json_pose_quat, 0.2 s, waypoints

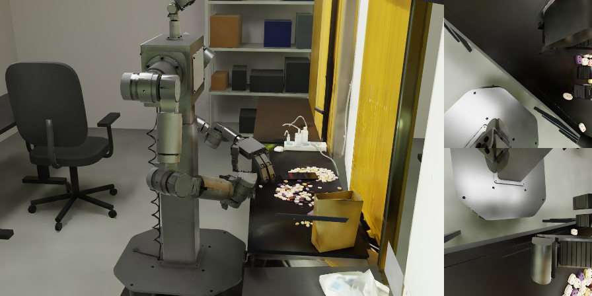R 246 -82 15, -21 14 -97, -59 -81 1, 123, tips -60 -29 152, -100 -166 147, -80 -192 142, -6 -90 64. L 288 142 27, -16 -4 -99, 93 -33 -13, 123, tips -62 50 146, -91 187 128, -72 217 120, -11 105 32. Base. Camera 395 -1788 856, -11 93 -34, 99 12 0
{"right": {"position": [0.246, -0.082, 0.015], "rotation": [0.037, -0.943, 0.309, 0.121], "gripper": 0.123, "thumb": [-0.060, -0.029, 0.152], "index": [-0.100, -0.166, 0.147], "middle": [-0.080, -0.192, 0.142], "ring": [-0.006, -0.090, 0.064]}, "left": {"position": [0.288, 0.142, 0.027], "rotation": [0.028, -0.812, -0.578, 0.077], "gripper": 0.123, "thumb": [-0.062, 0.050, 0.146], "index": [-0.091, 0.187, 0.128], "middle": [-0.072, 0.217, 0.120], "ring": [-0.011, 0.105, 0.032]}, "base": [0.000, 0.000, 0.000]}

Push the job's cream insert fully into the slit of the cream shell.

{"right": {"position": [0.246, -0.081, 0.012], "rotation": [0.037, -0.943, 0.309, 0.122]}, "left": {"position": [0.288, 0.141, 0.023], "gripper": 0.124, "thumb": [-0.061, 0.050, 0.146], "index": [-0.092, 0.187, 0.128], "middle": [-0.073, 0.217, 0.120]}}
